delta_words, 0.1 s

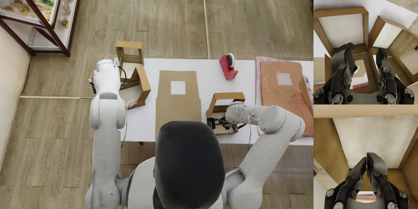R 406 1210 298, 0 100 -1, -4 1 100, 0. L -233 1061 512, -2 97 25, -30 -24 92, 39. Camera 1252, 0 94 33, 100 0 0

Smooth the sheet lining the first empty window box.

R down 7 tipaway 0 L right 0 open 1
